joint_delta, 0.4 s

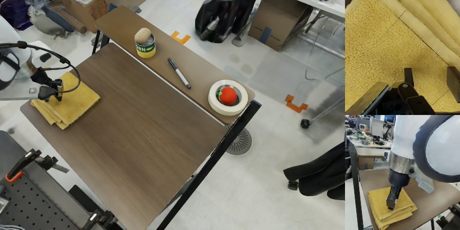R joints 30 45 2 -113 -4 159 -9, 498 314 36, 0 0 -100, -70 72 0, 41. Camera 460 -276 710, 35 29 -89, 65 -76 0

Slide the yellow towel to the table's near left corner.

R499492500492500501499499
